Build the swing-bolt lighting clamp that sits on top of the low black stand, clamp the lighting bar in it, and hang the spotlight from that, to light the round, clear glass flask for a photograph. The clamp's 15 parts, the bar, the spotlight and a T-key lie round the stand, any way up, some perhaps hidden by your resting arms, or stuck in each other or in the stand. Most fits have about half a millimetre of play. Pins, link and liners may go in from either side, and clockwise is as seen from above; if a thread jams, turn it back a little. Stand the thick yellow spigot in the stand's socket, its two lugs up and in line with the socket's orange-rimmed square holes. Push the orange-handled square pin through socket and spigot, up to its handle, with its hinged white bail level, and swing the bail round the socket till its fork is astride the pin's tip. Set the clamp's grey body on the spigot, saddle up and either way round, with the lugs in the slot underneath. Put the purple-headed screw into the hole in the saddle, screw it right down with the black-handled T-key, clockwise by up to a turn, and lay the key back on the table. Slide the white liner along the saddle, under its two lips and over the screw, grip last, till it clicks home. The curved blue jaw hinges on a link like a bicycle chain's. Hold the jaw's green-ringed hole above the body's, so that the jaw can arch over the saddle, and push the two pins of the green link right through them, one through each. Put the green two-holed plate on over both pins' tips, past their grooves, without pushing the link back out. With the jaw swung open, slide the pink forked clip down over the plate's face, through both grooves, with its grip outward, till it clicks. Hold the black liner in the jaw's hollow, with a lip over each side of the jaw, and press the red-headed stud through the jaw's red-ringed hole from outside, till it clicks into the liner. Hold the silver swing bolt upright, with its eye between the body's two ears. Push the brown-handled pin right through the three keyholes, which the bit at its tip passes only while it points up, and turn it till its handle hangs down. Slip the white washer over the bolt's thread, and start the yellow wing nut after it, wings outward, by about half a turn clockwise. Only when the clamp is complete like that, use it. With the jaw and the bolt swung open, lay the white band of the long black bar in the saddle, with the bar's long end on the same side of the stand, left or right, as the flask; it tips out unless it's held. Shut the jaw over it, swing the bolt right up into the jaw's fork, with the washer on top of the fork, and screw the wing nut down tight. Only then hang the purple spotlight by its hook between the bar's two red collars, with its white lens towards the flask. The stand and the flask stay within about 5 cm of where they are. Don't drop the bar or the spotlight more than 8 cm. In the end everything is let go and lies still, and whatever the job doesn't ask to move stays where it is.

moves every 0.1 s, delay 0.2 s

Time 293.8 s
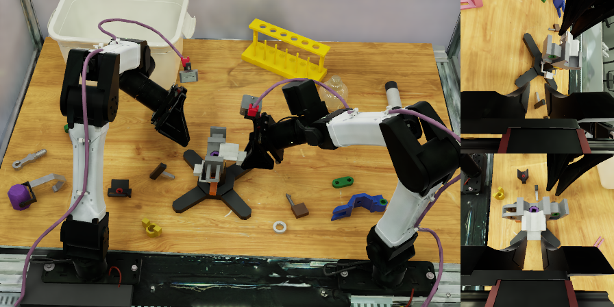C550 R510775480414549512513500599028 L479779498582550471504444417032

hold
hold
hold
hold
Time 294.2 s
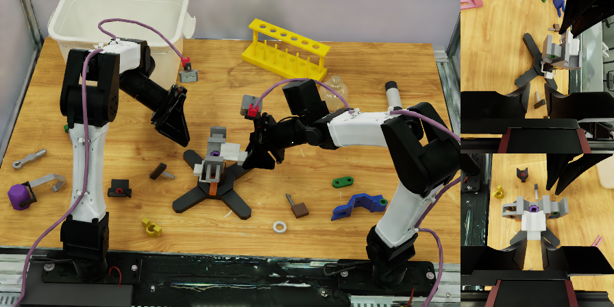C550 R510775480414550512513499599028 L479779498582550471504444417032

R499500500499500500490
R498500500
R496500500
R494499501
R492499501
R489499502
R488499502
R487499502
R485500502
R484500503
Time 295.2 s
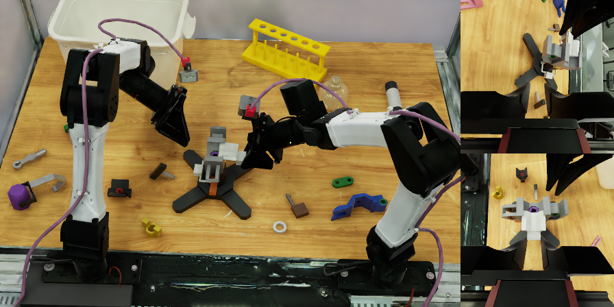C550 R509775480415551513514498599028 L479779498582550471504444417032

R485500503
R485500503
R486500503
R486500503
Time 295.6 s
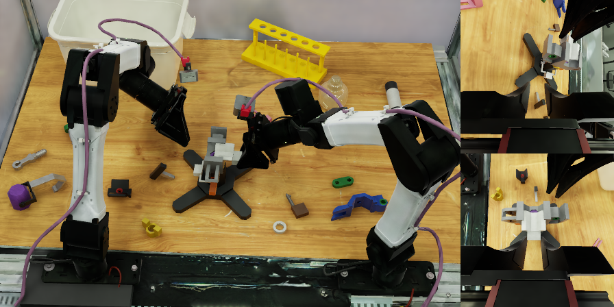C550 R507775480415551513514498599028 L479779498582550471504444417032

R487500503
R488500503
R487500503
R487500503
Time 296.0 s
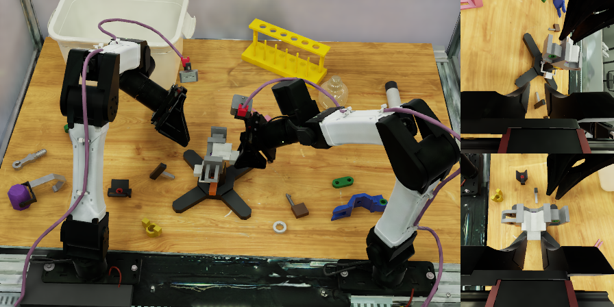C550 R506775481415551513514499599028 L479779498582550471504444417032

R488500503
R488500503
R489500503
R490500503
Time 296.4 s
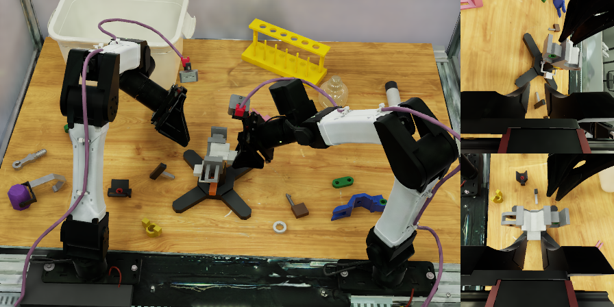C550 R504775481415551513514498599027 L479779498582550471504444417032

R491500502
R491500502
R492500502
R496500502
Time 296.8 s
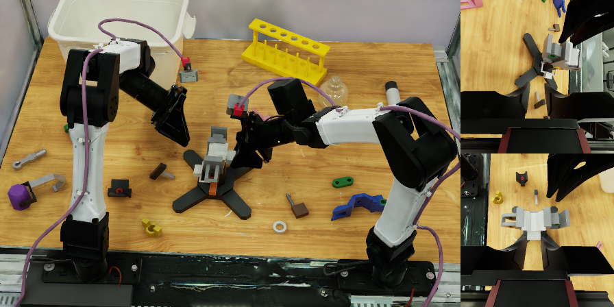C550 R503775481415551512514499599027 L479779498582550471504444417032

R497500501
R497500501
R498500502
R497500502
R497500501500499500514
R498500502500499500514
R498500502500499500514
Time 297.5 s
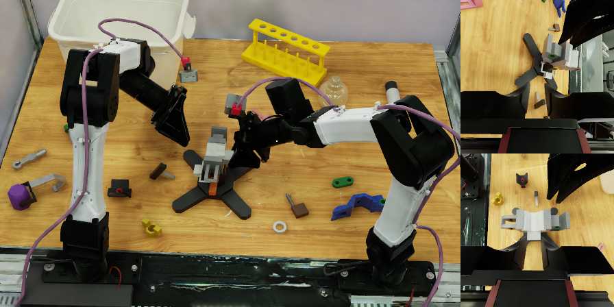C550 R503775481415551512514499599028 L479779498582550471504444417032

R499499500
hold
hold
hold
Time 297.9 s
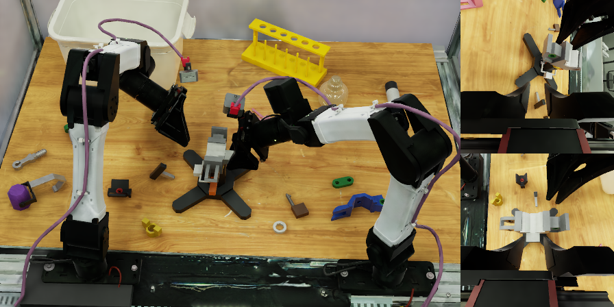C550 R502775482415551512514499599041 L479779498582550471504444417032

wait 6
R511500498500500500540 L489497497502493503500
R521499497500500500540 L478494495503486507500
R529494495501498498537 L469491492505480510500
R536492493502497495510 L464487497507477513500
R524492490505493489506 L463489501508475514500
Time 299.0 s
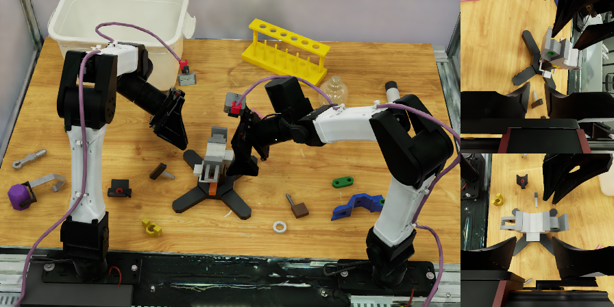C550 R504773482414550512513498599083 L476778494582553477513445418032

R511493488508489484500 L464495500506475514500
R501492490510486481500 L463500498504474514500
R500494492512486479500 L462500499504474514500
R503502493511486476500 L461498499504473515500
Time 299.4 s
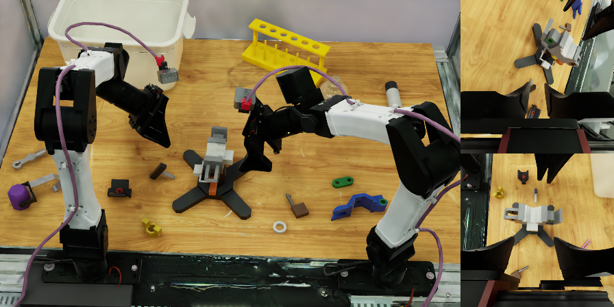C550 R507766481417555510504488599089 L466773491578563500537454420032

R506510495510486474500 L461497499504473515500
R507514495510486474500 L461497498504473515500
R509513495510485474500 L460498497504473515500
R509511495510484475500 L459499497504473515500
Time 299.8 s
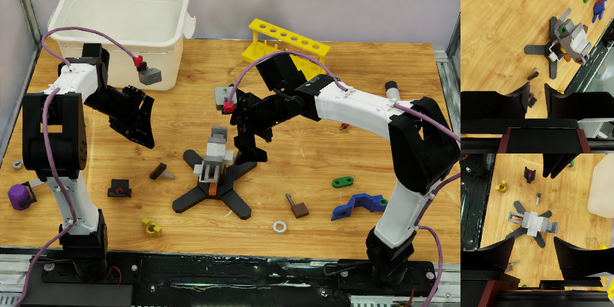C550 R503761480425566506486475596089 L457769489567572520560464429032

R508509497510483475500 L458499497504473514500
R508510497510482475500 L458499497504472514500
R509511496510482475500 L457499497504472514500
R510511495509481476500 L458499496504472515500
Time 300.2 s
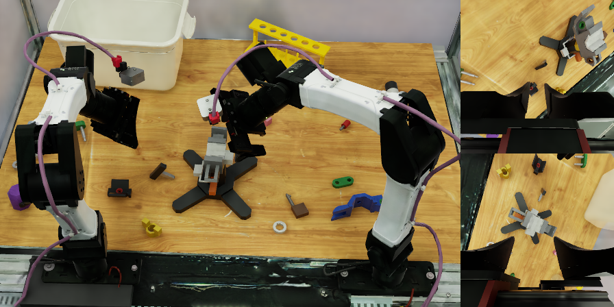C550 R501759480438579503462467587089 L446766486548578540581477446032

R511510496509481476500 L457498497504472515500
R510509497508480476500 L456498496504472515500
R510509497508479476500 L455497496504472514500
R511510496507478476500 L465501498502478511500
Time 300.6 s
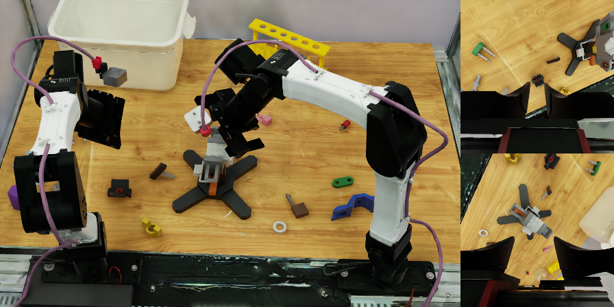C550 R499757479449586501444466576089 L438763483530580552592489463032

R512510495507478476500 L475504500501485508500
R513510496506478476500 L485507502499491505500
R512509496506477476500 L489508502499494503500
R513510496506477476500 L491507503499495502500
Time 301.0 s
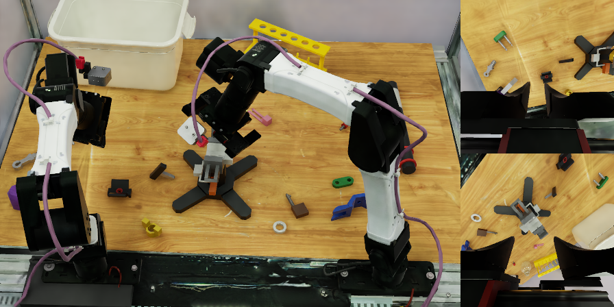C550 R497756479463593500425470558089 L431762482516580557597497476032

R513510496505477476500 L491507503499495502500
R514511495505476476500 L492506504500496502500
R513510496504476476500 L494503504501497502500
R514515497504476476500 L497501504
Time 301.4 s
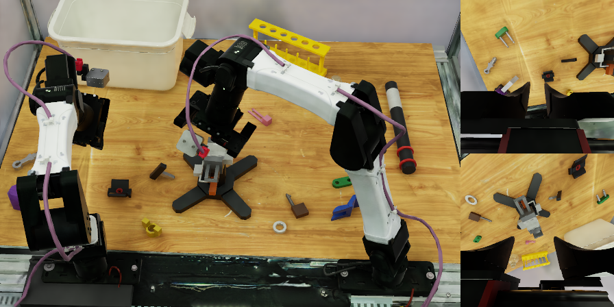C550 R495756479476597501410477538089 L430763481513582556598498480032

R514519498503476476500 L499499504
R517524501502483480500 L500499503
R518525504500489484500
R518523506500495488500
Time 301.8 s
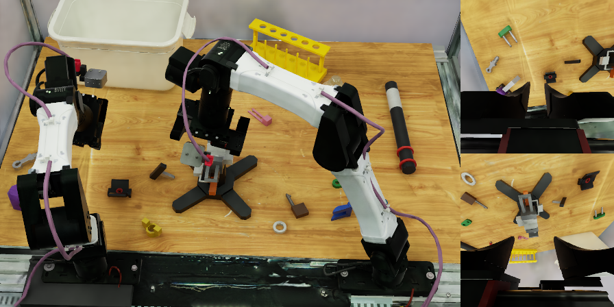C550 R494758478489599501402489517089 L429763483511581557598500481032

R518524506499497489500
R516524506499499490500
R515522507500500492500
R514522509500501492500
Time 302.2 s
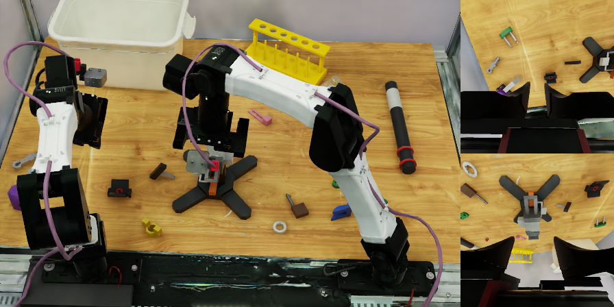C550 R495761479493600501401493511089 L429763483511581558598500481032

R515522509500501492500
R514518509500501493500
R514517507499501493500
R515516505499501492500
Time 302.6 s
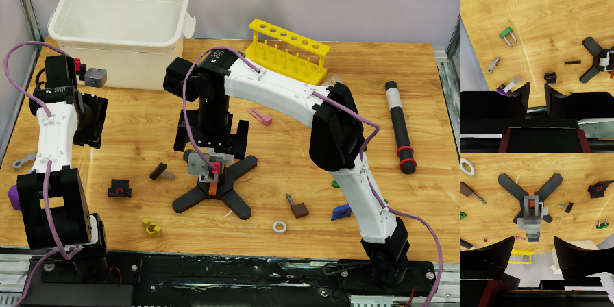C550 R495764480493600502401493511089 L429763483511581558598500481032

R515514503499500492500
R515514502499500492500
R515514502499501492500
R515514502499501492500
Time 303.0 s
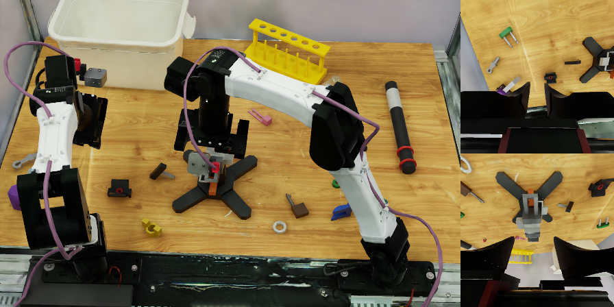C550 R495764481493600502401492511089 L429763483511581558598500481032

R513512502499501493500
R510508502499501495500
R506505500499500496500
R504502499
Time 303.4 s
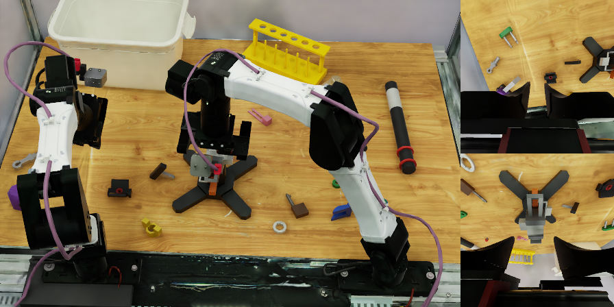C550 R497767482497600502401497512089 L429763483511581558598500481032

R503501498
R502499498
R501499498
hold
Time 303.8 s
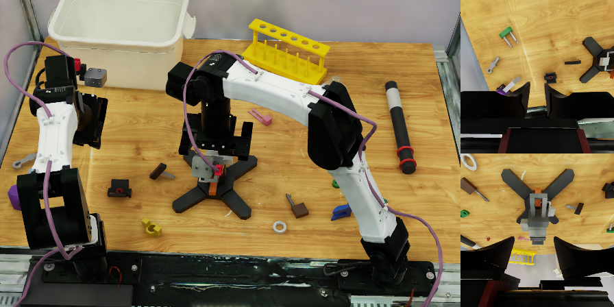C550 R498768482499600501401499512089 L429763483511581558598500481032

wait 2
R499498500
R499499500
hold
R498499500
R498499500
R498498500
R498499500
R498498500
R498499500
R498506500
R499513500
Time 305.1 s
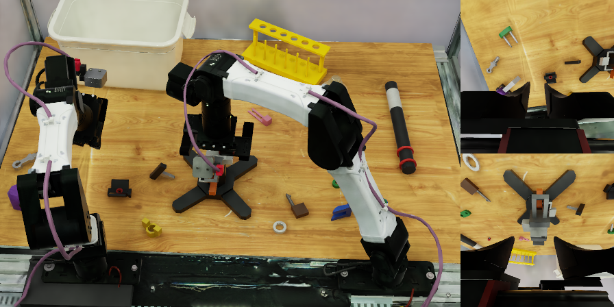C550 R498768482500600501401500512089 L429763483511581557598500481032

R499514500
R499517500500501501500
R497514502
R496514502
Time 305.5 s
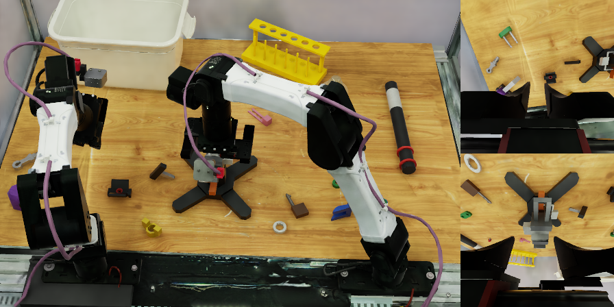C550 R499771481502600500401502512089 L429763483511581557598500481032

R496510502501501503500
R496508502501501503500
R497509501
R498510501
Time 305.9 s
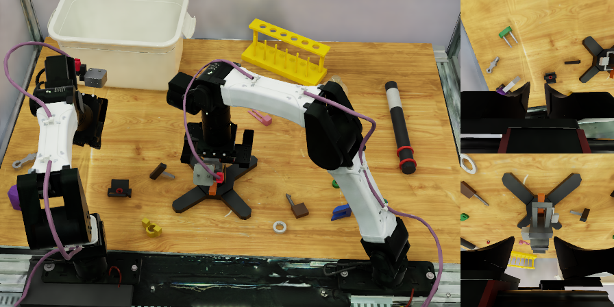C550 R499775481501600500401501512089 L429763483511581557598500481032

R498510501
R498506501
R498503501
R499502500
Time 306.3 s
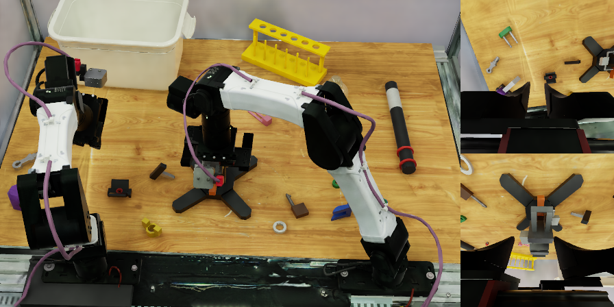C550 R499777481501600500401501512089 L429763483511581557598500481032

R500502500
hold
hold
hold
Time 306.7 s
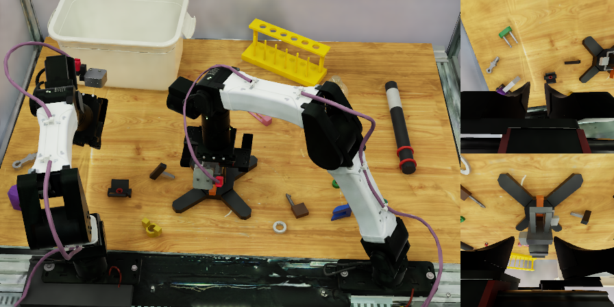C550 R499778481501600500401501512089 L429763483511581557598500481032

R499497500
R499496501
R499495500
R500495500
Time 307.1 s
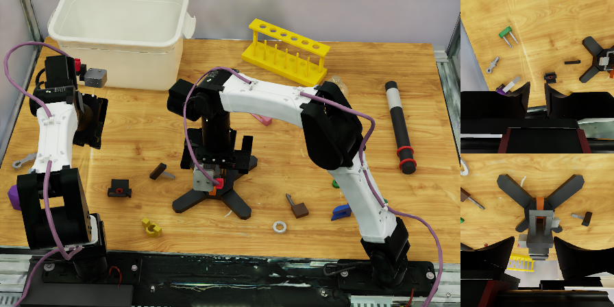C550 R498779481501600500401501512089 L429763483511581557598500481032

R501495500
R501497500
hold
hold
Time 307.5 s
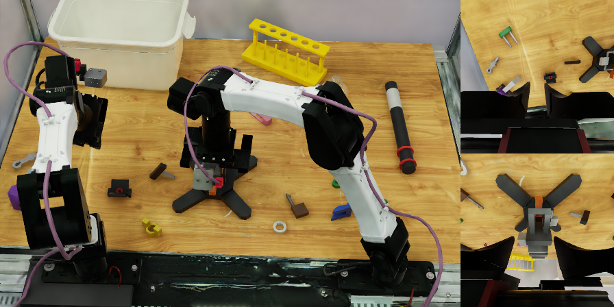C550 R498777481499600501401499512089 L429763483511581557598500481032

hold
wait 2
R501501500500500500460
R500501500500500500460
R500501500500500500460
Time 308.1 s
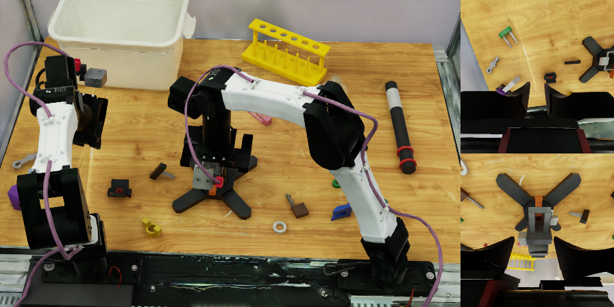C550 R498777481499600501401499512078 L429763483511581557598499481032

R499500501500500500460
R500500501500500500460
R500500500500500500460
R499500501
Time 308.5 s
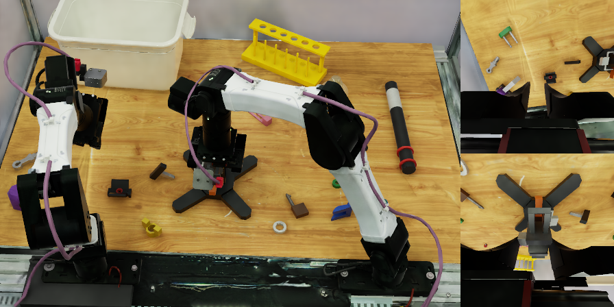C550 R498778481499600501401499512060 L429763483511581557598499481032

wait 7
R499500501500500500526
R499500500500500500526
R499500501500500500524
hold
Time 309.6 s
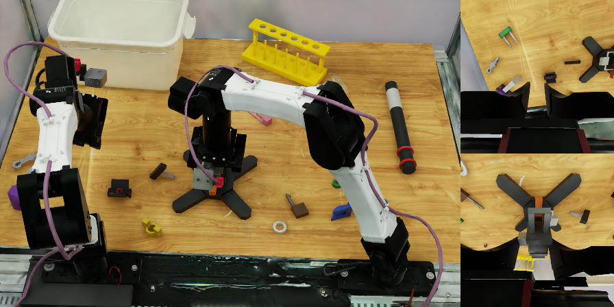C550 R498778482499600501401499512082 L429763483511581557598499481032

hold
hold
R500502499
R500502499
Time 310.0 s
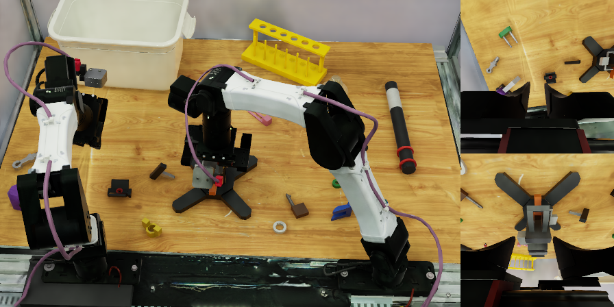C550 R498777482498600501401498513085 L429763483511581557598499481032

R500502499
R501503498
R501503498
R501503498
R501503498
R501503498
R501502498
R501502499
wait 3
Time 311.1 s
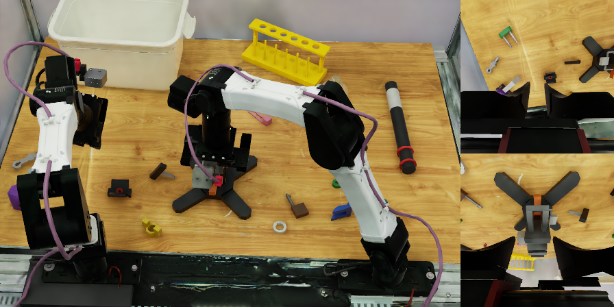C550 R498777482498600501401498513085 L429763483511581557598499481032

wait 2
R501491499 L499503508496505504500
R501482499 L497506515492509509500
R501468500 L495508523488513514500
R501457501 L491507527488514518500
R515462505501505500500 L487505525490513520500
R531472508499509499500 L485501522492512520500
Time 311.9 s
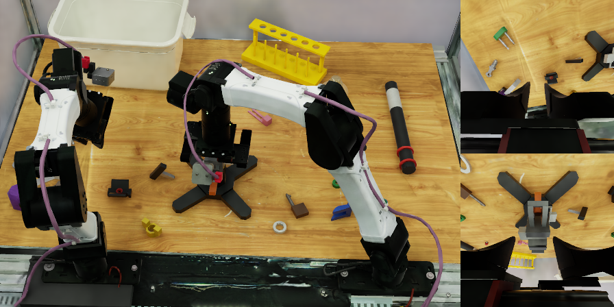C550 R497771482498600501401498512085 L430768488512588545596502471032

R538484510499511497500 L486498518494510517500
R545482513500514499500 L487499516493510516500
R546478512502515502500 L487500514493510515500
R547476511503516503500 L488500515492510515500
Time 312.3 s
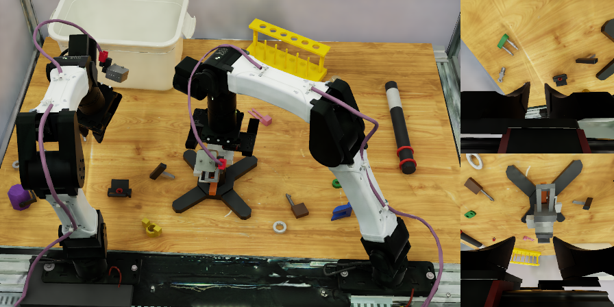C550 R507768486502600498403502523085 L427770495503593536590513458032

R548477511504517503500 L488501516492510516500
R547481511504517503500 L488501516491510516500
R546485509503517503500 L488501515492510516500
R546488507504517503500 L487500515491510516500
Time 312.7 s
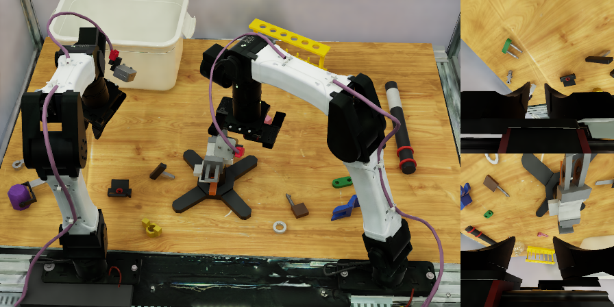C550 R520764488502600498407503536085 L426772499497596529585518450032

R545489506505517504500 L487500514491511516500
R544490504506517504500 L487500515491511516500
R543491502506517504500 L487500514491511516500
R542493501506518504500 L487500514490511516500
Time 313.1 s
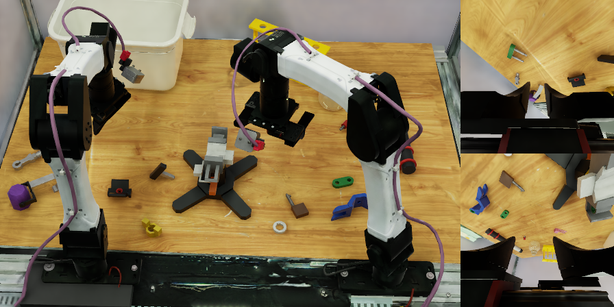C550 R536764489503600496414505552085 L425774505489597521577522440032

R542495500506518503500 L487499514490511516500
R541498497506518503500 L487499514490511516500
R541499495506518503500 L487500513489511517500
R540501493506517503500 L487499512489511516500
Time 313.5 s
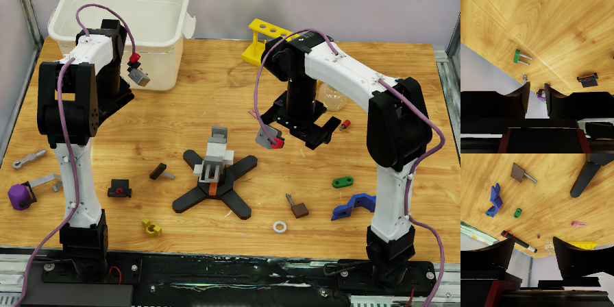C550 R550764487502600496425504566085 L423776511481597515568524431032

R539502492506518502500 L487499513489511517500
R538505490506518502500 L487498513489511517500
R535506490506517502500 L487497512490511517500
R535509487506517502500 L487497512489511517500
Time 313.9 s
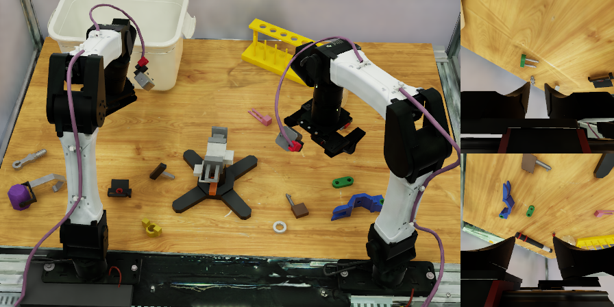C550 R563767482502600496438505578085 L422779516471595509559525423032

R533510486507518502500 L486497512488511517500
R531511485506517501500 L486497513488511517500
R529513484506518501500 L485501511489511516500
R528515484506517501500 L485505508490510515500
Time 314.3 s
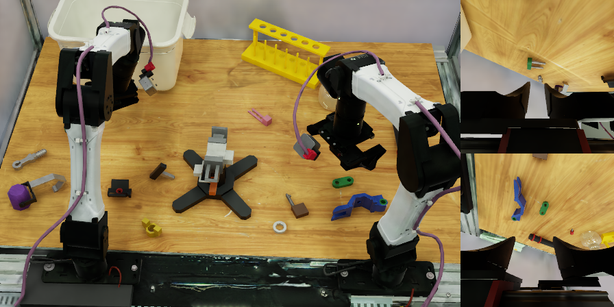C550 R574771475501600495453505588085 L421781522462592504549524416032

R526516485506516501500 L485506506491509514500
R519511491506512501500 L487502506493507512500
R512511497507509500500 L490497505496505509500
R507513500506507500500 L493492504498504507500
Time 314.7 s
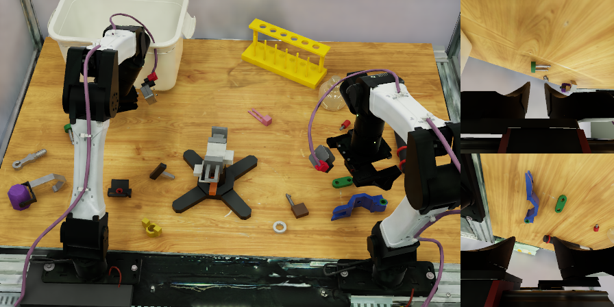C550 R583777467501600495467505594085 L418786524454589499540520411032

R507515500506506500500 L494489503499503506500
R507512502506506500500 L494489503500503506500
R506509504507505500500 L494490503500502506500
R505507505507504500500 L495491502499502505500
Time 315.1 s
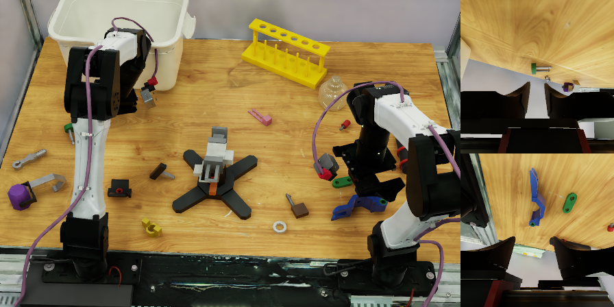C550 R585782464501600495472505596085 L418786524452588499538520410032

R505506504506504500500 L497493501499501503500
R506506504505504500500 L498497499
R505506504505504500500 L499500497
R505505504505504500500 L500502497
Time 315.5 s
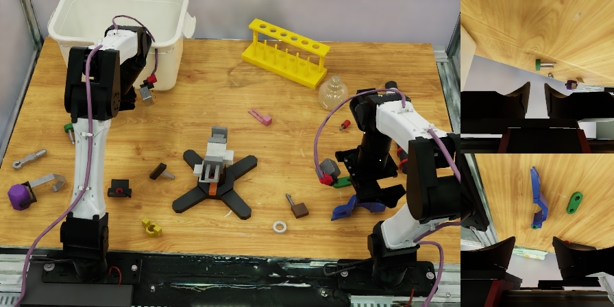C550 R586784464501600496475504597085 L417783526449586501536522409032

R503502505505503500500 L500502498
R502500506506502500500 L501503498
R502499506506501500500 L501503499
R502499506505501500500 L501502499
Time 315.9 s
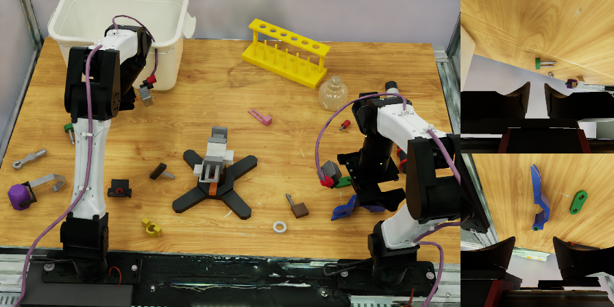C550 R587786463500600496477504597085 L416783525449586500536521409032

R502498505505501500500
R502498505504501500500
R501499504
R501500502
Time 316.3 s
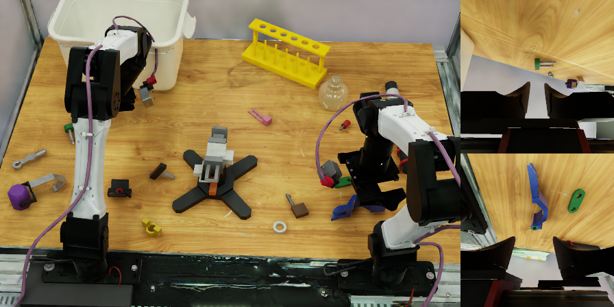C550 R587786464500600499477501597085 L416783525449586499536521409032

hold
hold
hold
hold
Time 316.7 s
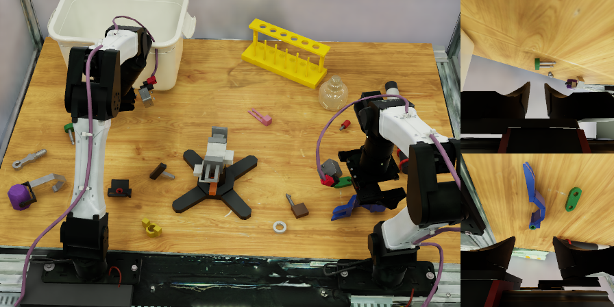C550 R587786465500600501478499597084 L416783525449586499536521409032

R501500499499500499467 L495515502500501500500
R501500499499500499467 L491526504500502500500
R500500499499500499477 L489532505
R501509500 L490531504
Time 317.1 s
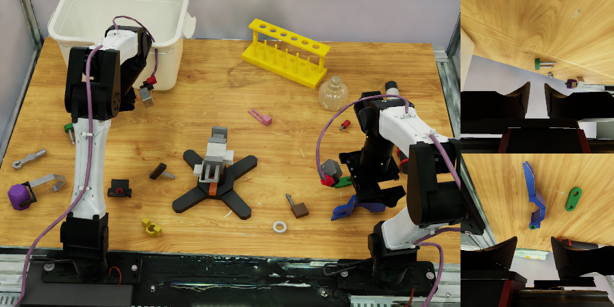C550 R587785465500600501478499598053 L416785525449586500535521409032

R501517500499501500500 L489524505
R502522501 L489517504
R502520503 L490514503
R501515507 L490513501
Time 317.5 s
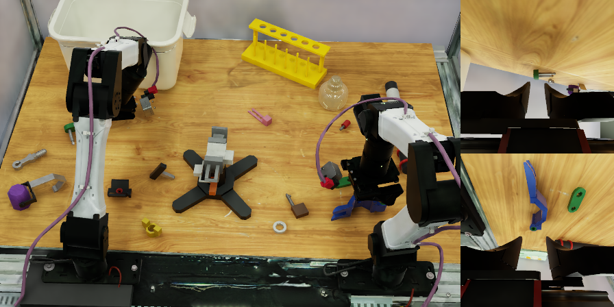C550 R588789463501600499478502598052 L416792526449586500533520408032

R500510507 L491512500
R499509506 L491510499
R500509504 L492508499
R500510503 L492507498
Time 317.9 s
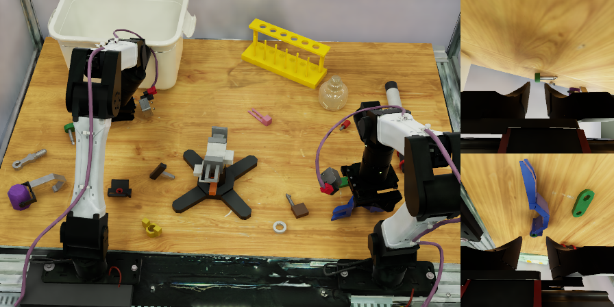C550 R588793464501600500480501598052 L415793527449586501533521408032

R500511503 L492507498
R499510503 L493506498
R499507503 L496503499
R499504503
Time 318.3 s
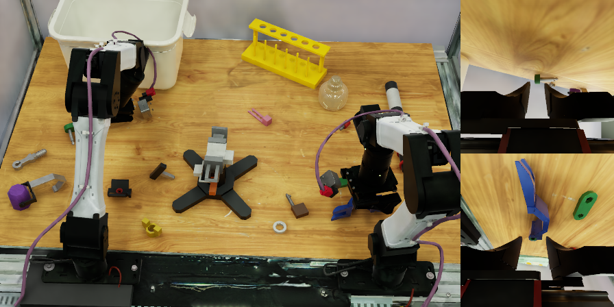C550 R588796464501600499480501598052 L413795526449586500534521408032

R499501503
R499501502
hold
R499501500500500500460 L501499499499501500467
